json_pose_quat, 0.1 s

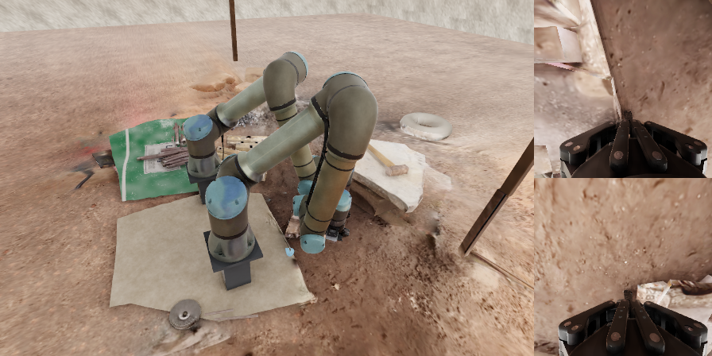R 431 -193 -175, 19 24 -95, -77 64 0, 0. L 473 -137 -180, -13 -17 -98, 77 -64 1, 0. Camera -105 -828 732, 29 74 -60, 93 -36 0
{"right": {"position": [0.431, -0.193, -0.175], "rotation": [0.139, -0.420, 0.894, 0.067], "gripper": 0.000}, "left": {"position": [0.473, -0.137, -0.180], "rotation": [0.052, 0.900, 0.422, -0.094], "gripper": 0.000}}

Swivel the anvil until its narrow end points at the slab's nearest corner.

{"right": {"position": [0.427, -0.190, -0.176], "rotation": [0.139, -0.417, 0.896, 0.068]}, "left": {"position": [0.469, -0.136, -0.179], "rotation": [0.052, 0.901, 0.421, -0.094]}}
